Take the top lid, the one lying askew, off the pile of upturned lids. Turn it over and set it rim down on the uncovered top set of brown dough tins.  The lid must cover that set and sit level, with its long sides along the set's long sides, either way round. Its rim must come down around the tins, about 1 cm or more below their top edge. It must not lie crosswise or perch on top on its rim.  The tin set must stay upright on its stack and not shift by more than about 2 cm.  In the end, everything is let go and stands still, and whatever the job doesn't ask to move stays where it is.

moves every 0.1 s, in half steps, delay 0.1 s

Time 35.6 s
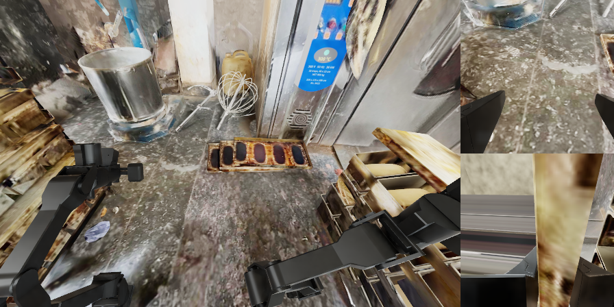C546 R628579296592485536514599505012 L406633356495565576600502505086

hold
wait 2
R504514509
R508528518502502499490
R507536523
R509538522502504499490
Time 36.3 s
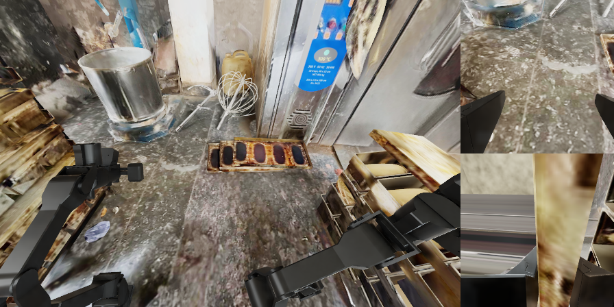C546 R629583299592485536514599505012 L406633356495565576600502505086

R503530512
R500526506
R499524498
R500524500
R498526501
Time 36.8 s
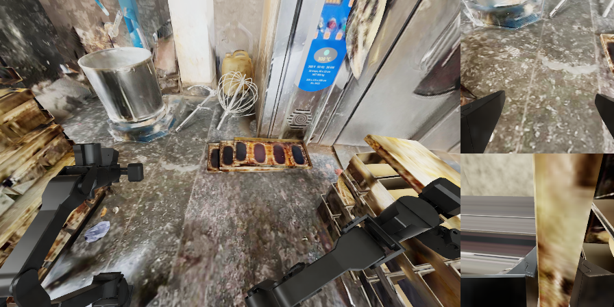C546 R630590301593485534515599505012 L406633356495565576600502505086

R496526500
R493526499
R491524499
R491522499
R493518499
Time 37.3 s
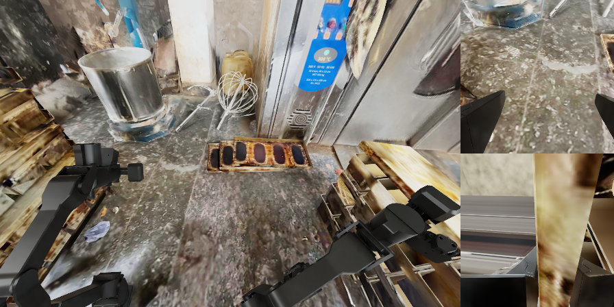C546 R628596301593485534515599505012 L406633356495565576600502505086

R496510500
R500506500
R501504502
R500504500
hold
R501504502
hold
R502504499
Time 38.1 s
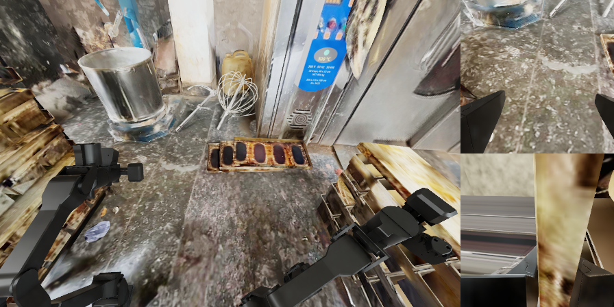C546 R627597301593484534516599505012 L406633356495565576600502505086

hold
hold
hold
hold
R503502501497500514514
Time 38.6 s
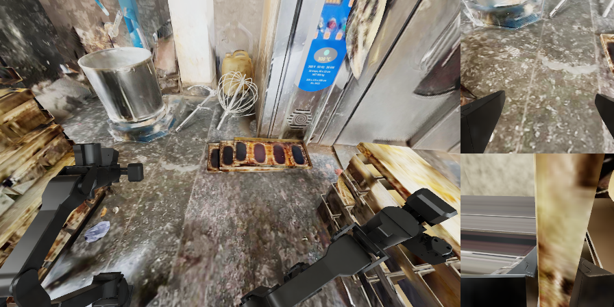C546 R627597300593484534516599505012 L406633356495565576600502505086

R503502501495500526510
R502500499494500533520
R506502500495500535505
R502498499497500534516
R500502500497500534507
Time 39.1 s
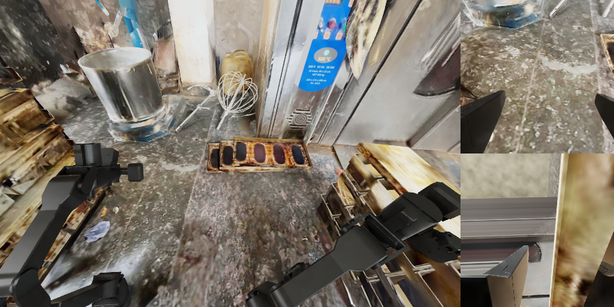C546 R628597300594506534493600500036 L406633356495565576600502505086

R493504499497500534508
R488508498497500534500
R480506498498500520500
R475502497499500507500
R475500497
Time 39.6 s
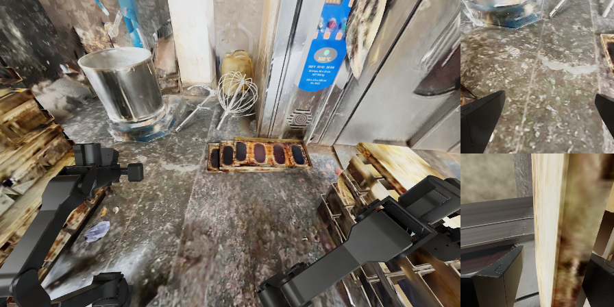C546 R624598300590530533470595497044 L406633356495565576600502505086

R474498495
R477500497
R481500497
R486506497
R490516497
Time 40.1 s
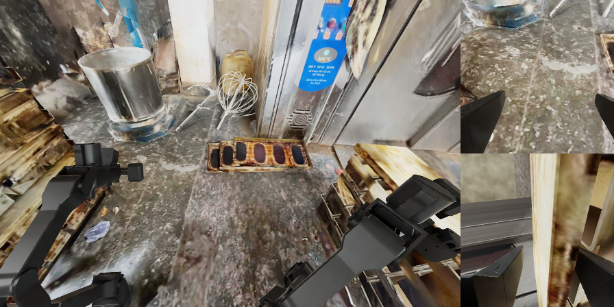C546 R619599299590529533470595497045 L406633356495565576600502505086

R496524500
R497528499
R497528499
R498528501
R500530500
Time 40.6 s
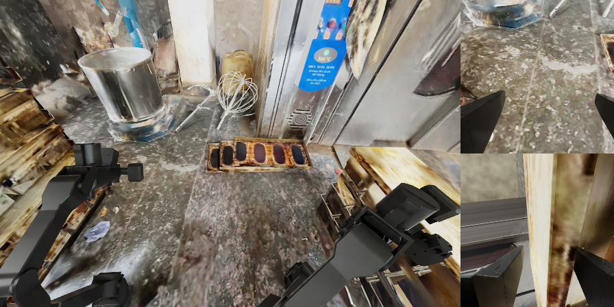C546 R618603299590527533472596498044 L406633356495565576600502505086

R500536500
R500534500
R501536502
R503530503496498506500
R503524501496500506500
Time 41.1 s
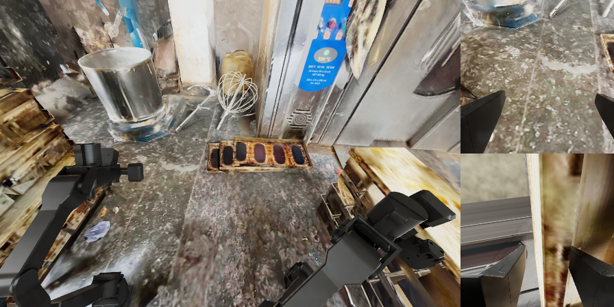C546 R617603298592520535478597502039 L406633356495565576600502505086

R503524501497500508505
R503524501497500508505
R503522501497500508505
R503522503495500509505
R501522502494500507505
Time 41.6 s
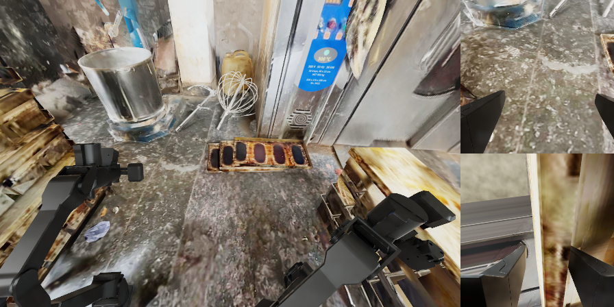C546 R617603298592520535478598503039 L406633356495565576600502505086

R503524501494500507505
R503522501497500508505
R503522501497500508505
R503522503496500506505
R503522501496500506505
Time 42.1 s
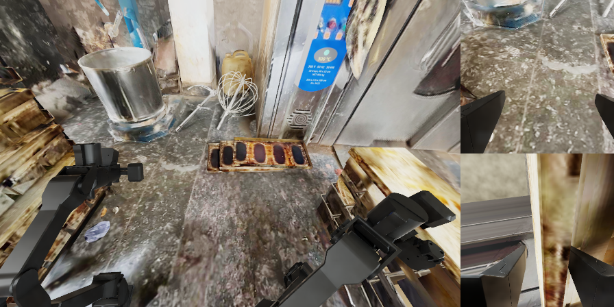C546 R617604298592520535478597503039 L406633356495565576600502505086

R503522501497500508505
R503524501495500509505
R501520502494500507505
R503522501494500507505
R503522501497500508505
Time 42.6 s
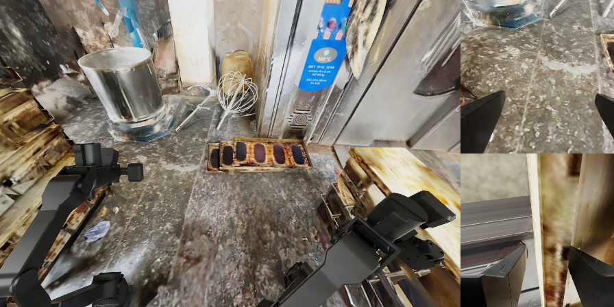C546 R617604298592520535478598503039 L406633356495565576600502505086

R503522501497500508505
R503522503496500506505
R503522501496500506505
R505522502495500509505
R510522503495500509505
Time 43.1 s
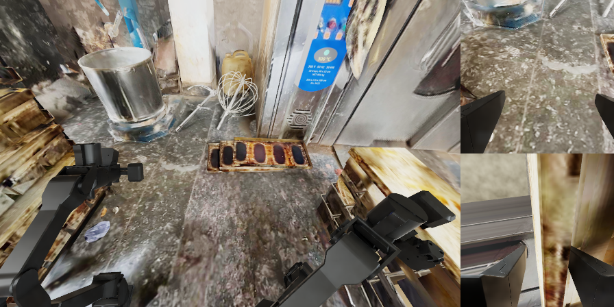C546 R617603298591520535478598503039 L406633356495565576600502505086

R512520504497500508505
R516522502497502508505
R515520505494500507505
R515518505494500507505
R510508503497500508505
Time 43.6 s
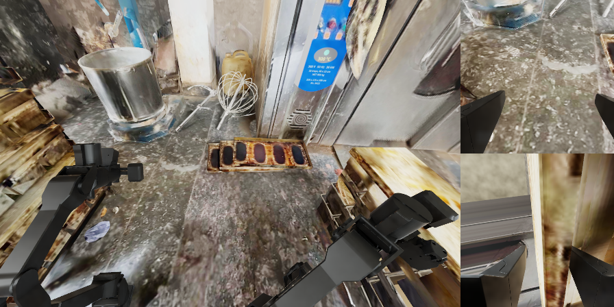C546 R618603298591520536478597502039 L406633356495565576600502505086

R508496503497502508505
R508488503495500509505
R507480501497500508500
R505478502497500514500
R505476502497500519500
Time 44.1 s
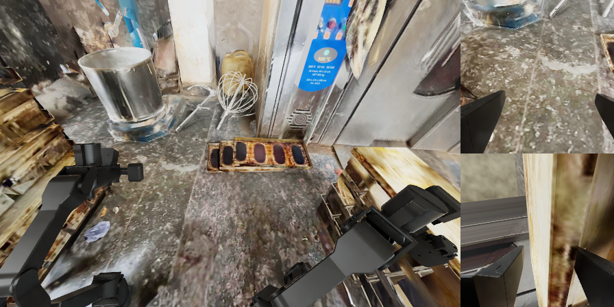C546 R620601299589531534468595498044 L406633356495565576600502505086

R503482501498500520500
R500494500498500520500
R496502502497500519500
R494502500499500513500
R493502499500500506500
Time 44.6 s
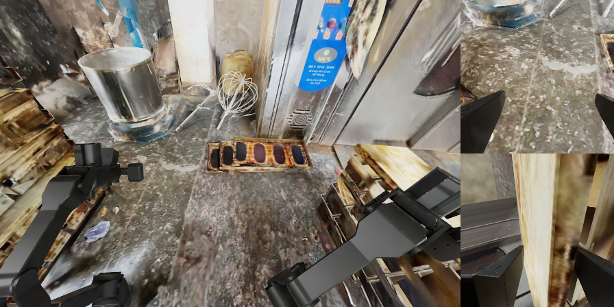C546 R621600299583545532454589495044 L406633356495565576600502505086

R493500499
R496500500
hold
hold
hold
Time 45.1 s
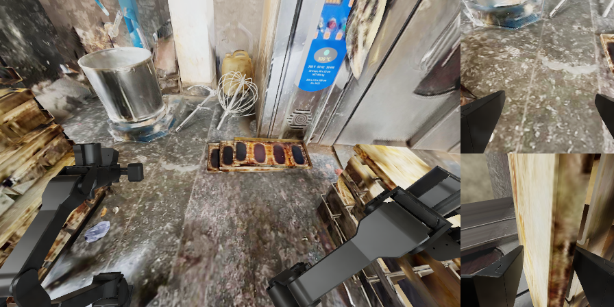C546 R619600299582547533452588495044 L406633356495565576600502505086

hold
R496500500
R493500499
R490500497
R490502497
R495508498
R498512501
R500516500
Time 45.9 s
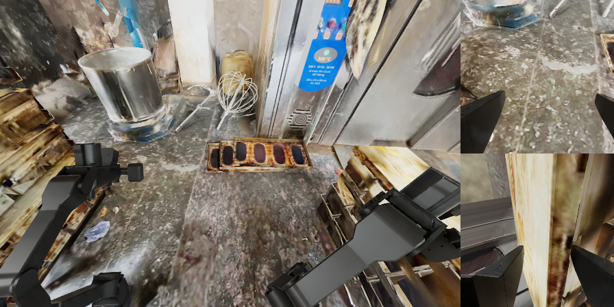C546 R618601299582547533452588495044 L406633356495565576600502505086

R500520500
R500524500500500500506
R500526500500500500506
R500526500500500500506
R500526500
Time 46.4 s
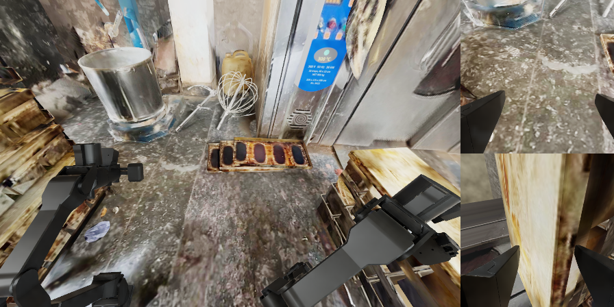C546 R617606299582547533452588495052 L406633356495565576600502505086

R500520500
R500518500
R500516500
R500516500
R503510501
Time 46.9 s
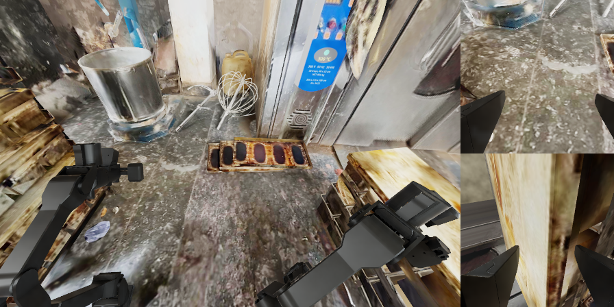C546 R617610299582546533453588496053 L406633356495565576600502505086

R503506501
hold
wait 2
R491504499
R480502498
R468498491
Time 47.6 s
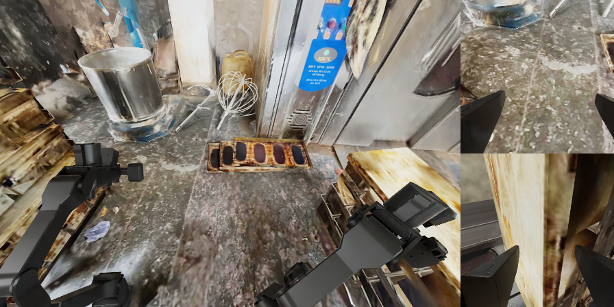C546 R616611299582546533453588495053 L406633356495565576600502505086

R462492487
R464482487500498500500
R467476488500494500500
R480484493
R493496499
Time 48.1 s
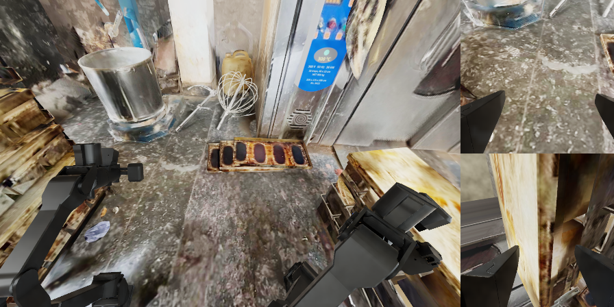C546 R607607295582545535454589495053 L406633356495565576600502505086

hold
hold
hold
hold
hold
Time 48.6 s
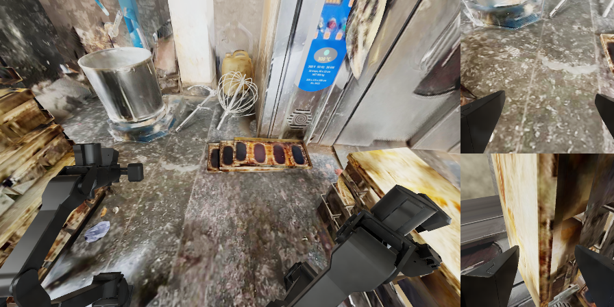C546 R607606295582544536454589496053 L406633356495565576600502505086

hold
hold
hold
hold
hold
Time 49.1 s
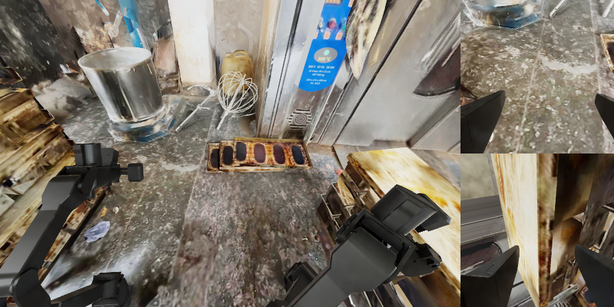C546 R607606295582544536454589495053 L406633356495565576600502505086

hold
hold
hold
hold
hold
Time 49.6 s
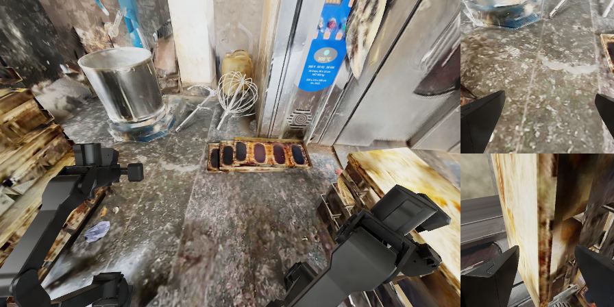C546 R607606295582544536454589495053 L406633356495565576600502505086

done
